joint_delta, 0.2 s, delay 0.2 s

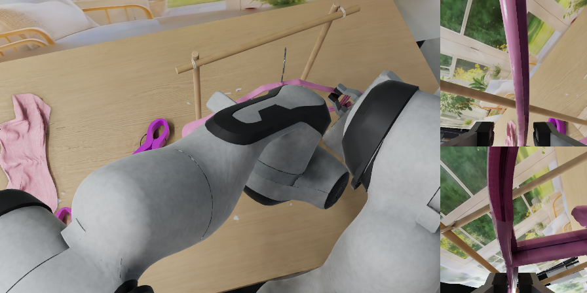R joints -23 12 -30 -151 99 76 4, 401 -400 257, 82 55 18, -14 49 -86, 9. L joints -47 15 -15 -123 81 105 -23, 422 -174 265, 84 41 -35, -13 -48 -87, 34. Camera -4 -43 1070, 40 -11 -91, -27 -96 0

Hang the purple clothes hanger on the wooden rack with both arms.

R489513511506525470480491 L489516507514521488474507
